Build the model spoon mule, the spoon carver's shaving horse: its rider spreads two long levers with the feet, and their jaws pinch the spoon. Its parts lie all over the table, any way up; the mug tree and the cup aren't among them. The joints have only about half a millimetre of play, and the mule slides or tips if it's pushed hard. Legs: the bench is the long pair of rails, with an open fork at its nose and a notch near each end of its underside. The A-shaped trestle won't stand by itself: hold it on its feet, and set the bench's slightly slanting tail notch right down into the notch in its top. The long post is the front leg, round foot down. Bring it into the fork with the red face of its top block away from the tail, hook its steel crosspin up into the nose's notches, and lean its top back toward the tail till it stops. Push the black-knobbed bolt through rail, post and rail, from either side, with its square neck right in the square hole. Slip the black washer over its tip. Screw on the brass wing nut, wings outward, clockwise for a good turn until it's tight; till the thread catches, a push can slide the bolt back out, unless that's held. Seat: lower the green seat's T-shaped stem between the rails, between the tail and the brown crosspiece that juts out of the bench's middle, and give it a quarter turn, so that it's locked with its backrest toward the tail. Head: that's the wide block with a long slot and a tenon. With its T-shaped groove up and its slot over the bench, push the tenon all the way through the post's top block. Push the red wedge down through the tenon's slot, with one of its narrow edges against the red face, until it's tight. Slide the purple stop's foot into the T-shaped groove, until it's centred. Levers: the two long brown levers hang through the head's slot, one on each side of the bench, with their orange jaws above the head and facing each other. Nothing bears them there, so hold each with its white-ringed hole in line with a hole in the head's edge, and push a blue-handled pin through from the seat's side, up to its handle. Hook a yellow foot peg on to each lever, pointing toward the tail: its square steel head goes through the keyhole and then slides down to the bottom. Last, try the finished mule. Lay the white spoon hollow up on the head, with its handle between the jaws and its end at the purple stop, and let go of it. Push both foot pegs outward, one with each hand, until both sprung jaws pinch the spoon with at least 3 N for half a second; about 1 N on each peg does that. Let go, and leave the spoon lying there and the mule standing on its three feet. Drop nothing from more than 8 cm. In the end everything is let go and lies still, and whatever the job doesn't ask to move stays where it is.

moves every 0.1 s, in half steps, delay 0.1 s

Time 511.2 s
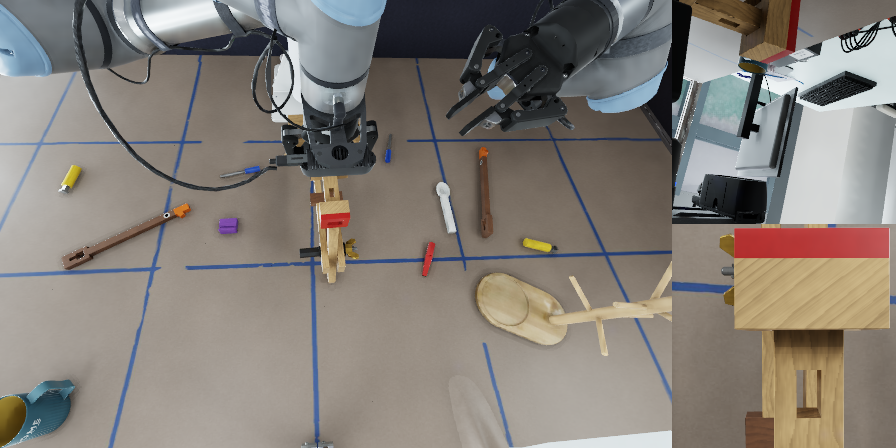C565 R505605327499599512401500489067 L540557306421523443562524425022

L506368302524478574500
L508370324522484568500
L510382357518490559500
L510406395513494544500
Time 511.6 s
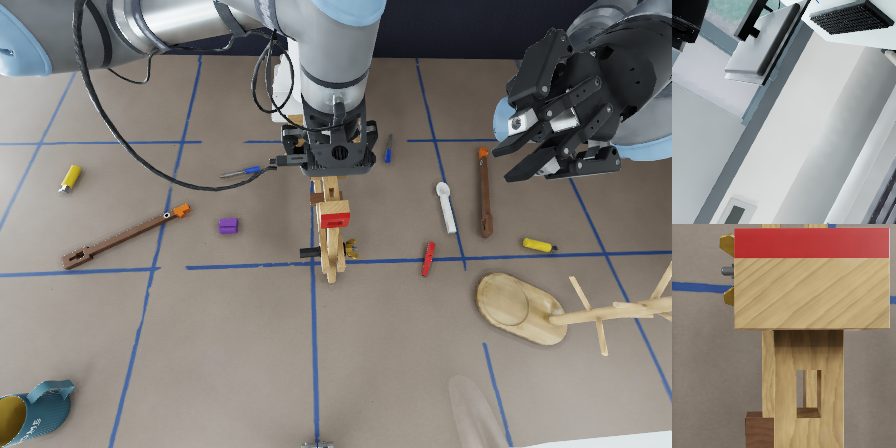C565 R505605327499599512401500489067 L540543282423506436557550435022

L509436433509496529500
L507460460505498517500
L504478480502498508500
L503488489
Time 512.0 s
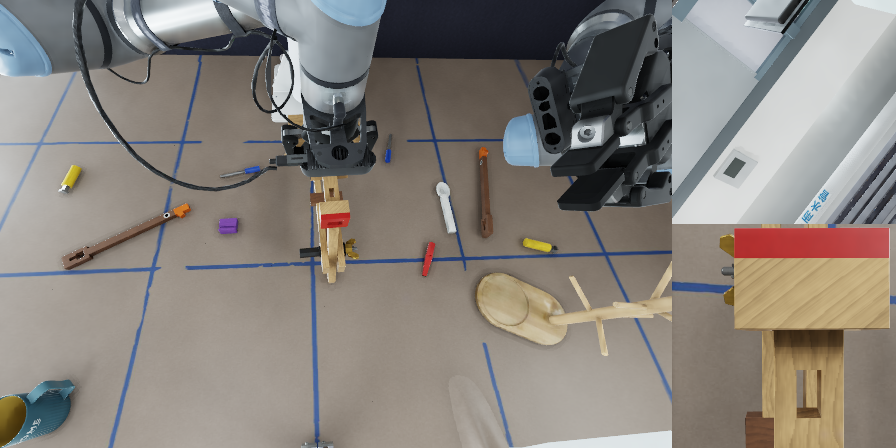C565 R505605327499599512401500489067 L541534273424497435550561439022

L505492494
L503494495
L503496497
L503498497
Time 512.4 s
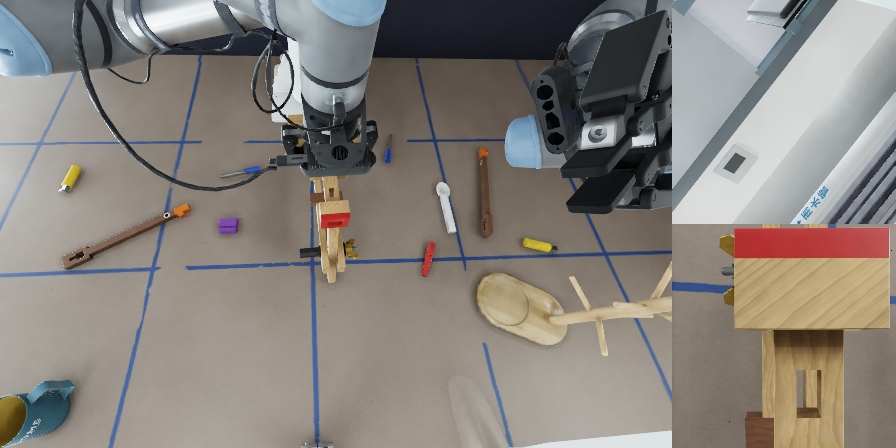C565 R505605327499599512401500489067 L541533272424497435550562439022

L502498499
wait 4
L493506498502502501500
L481522487512508507500
L463546473526514511500
L442570459542522517500
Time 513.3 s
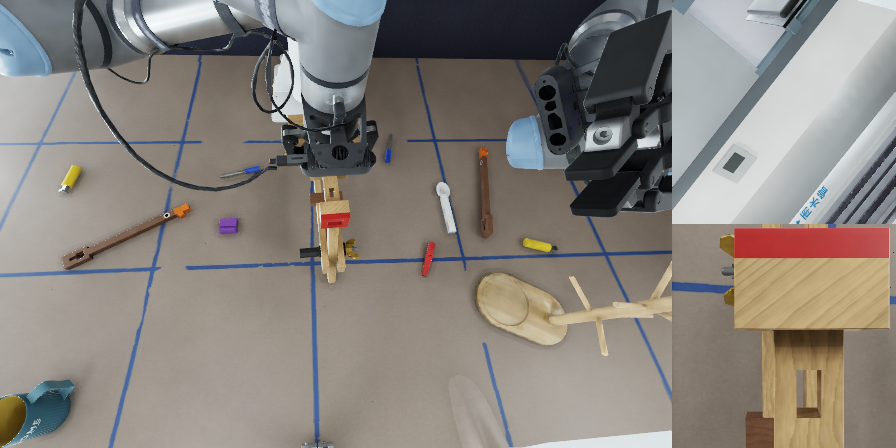C565 R505605327499599512401500489067 L541533271424497435549563440022

L423592450559528522500
L409608448574532524500
L403618454584532523500
L402620465590532521500
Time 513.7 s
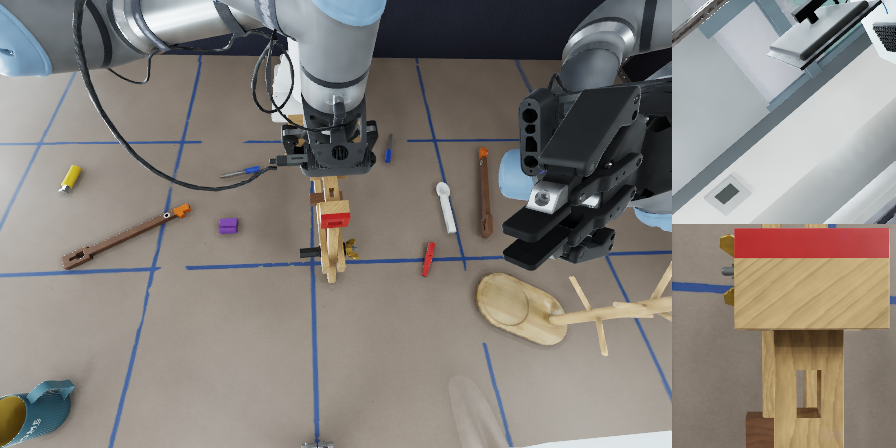C565 R505605327499599512401500489067 L533543265418504444537579451022

L410612477589530517500
L419600489584526515500
L435582499572520510500
L451562504554516507500
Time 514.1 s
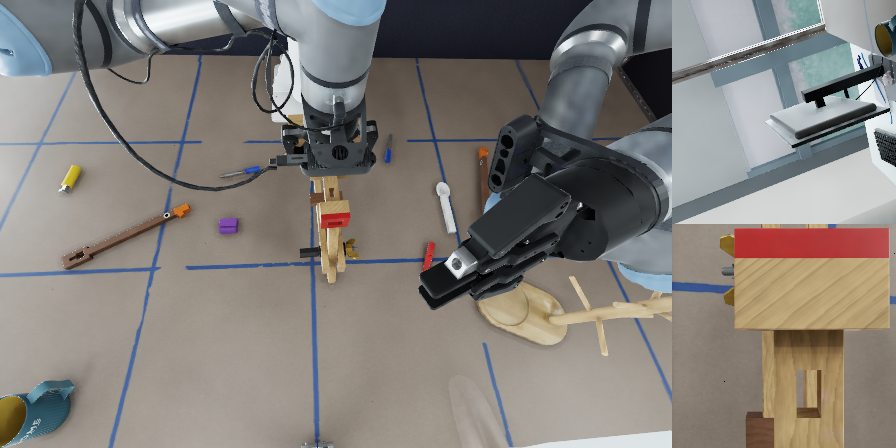C565 R505605327499599512401500489067 L522556261411515458526594479022

L466540506537510504500
L479526506521506502500
L487514506511504501500
L491510505506502500500
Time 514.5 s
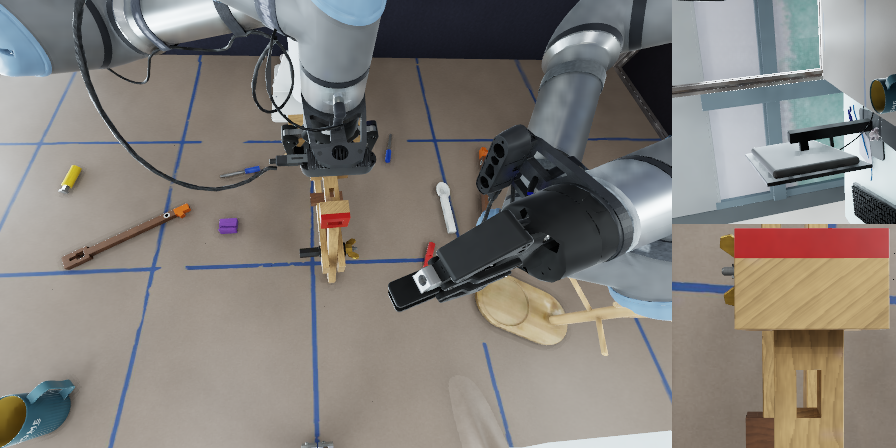C565 R505605327499599512401500489067 L518562261408520465523597495022

L493506504
L495506504
L495504504
L496504501
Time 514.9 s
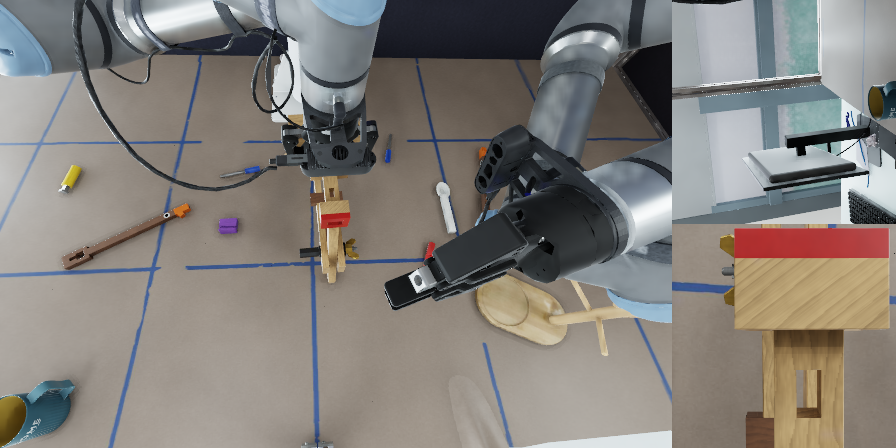C565 R505605327499599512401500489067 L518562261408520466523597496022

hold
hold
hold
hold
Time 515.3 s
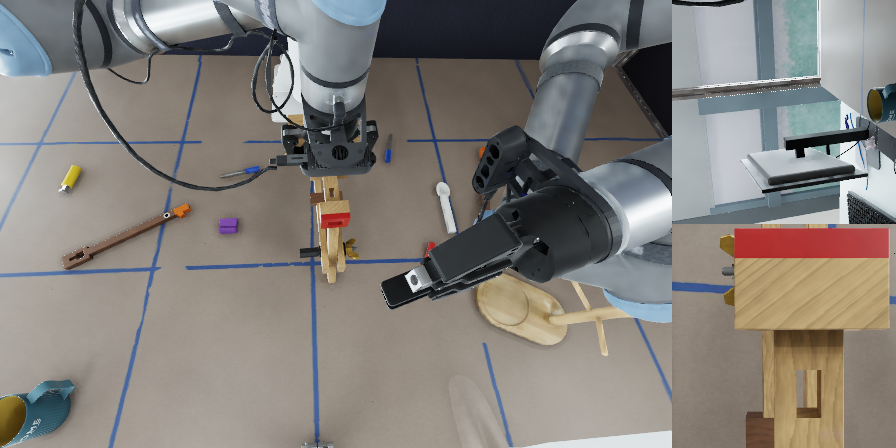C565 R505605327499599512401500489067 L517563262408521467523597497022

hold
L493536519507506496500
L474616568522520483500
L463690620540534472500
L466672610536530475500
L471664613534530475500
L482610580524520482500
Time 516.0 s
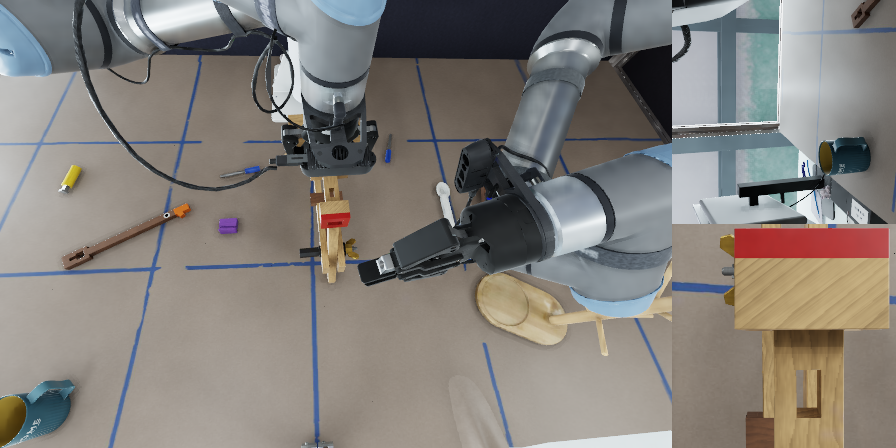C565 R505605327499599512401500489067 L513580272407532479531595505022

L491570553516512489500
L498542530508506493500
L502524514505504496500
L502514508
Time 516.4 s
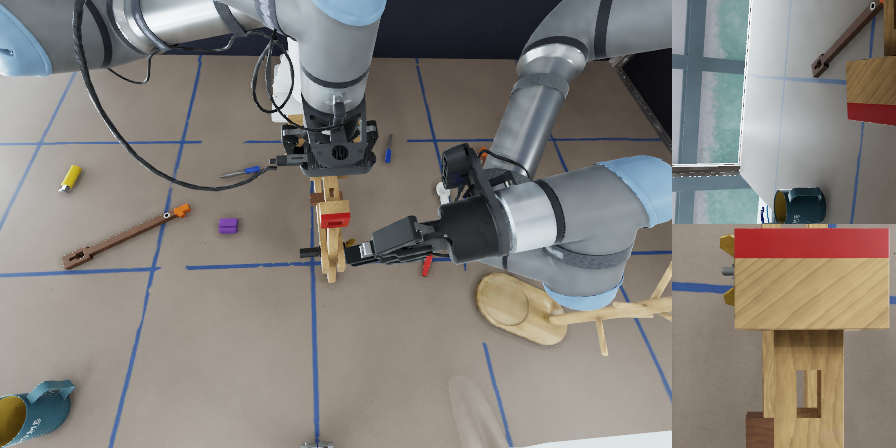C565 R505605327499599512401500489067 L511590279408538488537592510022

L503508503
hold
hold
hold
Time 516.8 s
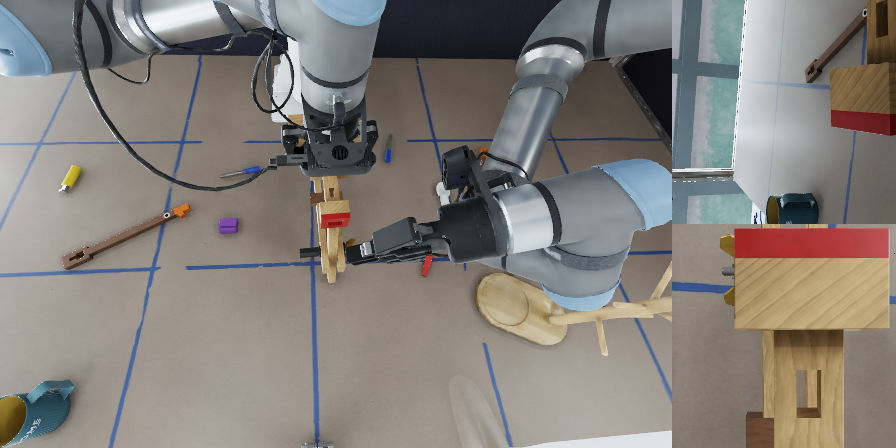C565 R505605327499599512401500489067 L512591280408539489538592510022

hold
L496524520505504496500
L494572562517514489500
L492598586525520484500
L496588576521518485500
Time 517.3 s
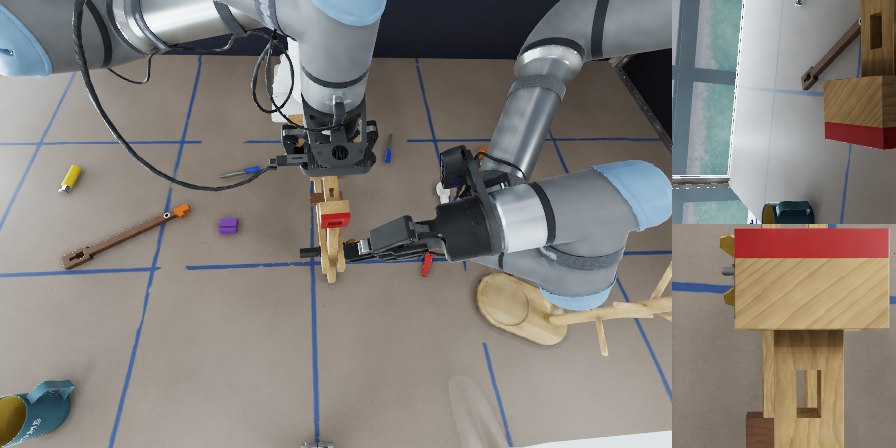C565 R505605327499599512401500489067 L511594283409540492539591512022

L501566554516512489500
L501538531508506493500
L503520516505502496500
L504512507
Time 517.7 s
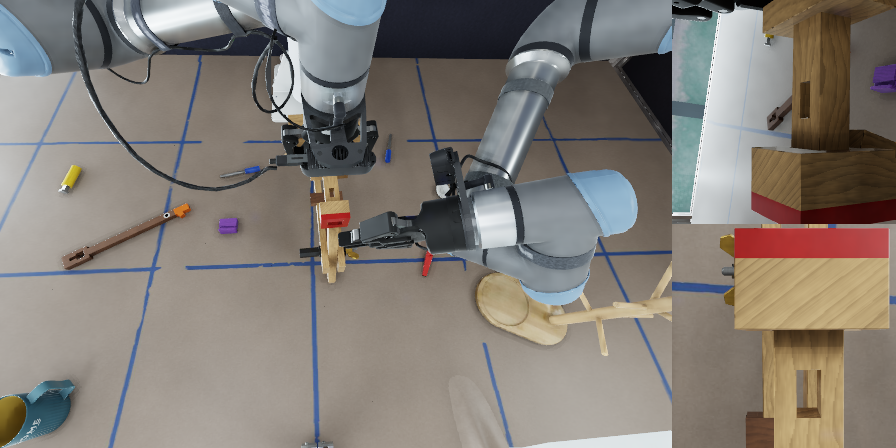C565 R505605327499599512401500489067 L510602290411545501545588516022

L503508503
L502506501
L502504501
hold
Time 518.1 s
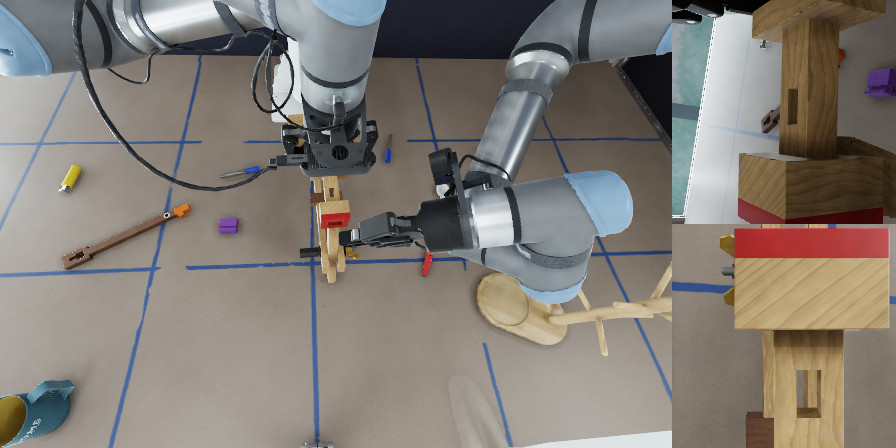C565 R505605327499599512401500489067 L511603291411546502545588517022

hold
hold
hold
hold
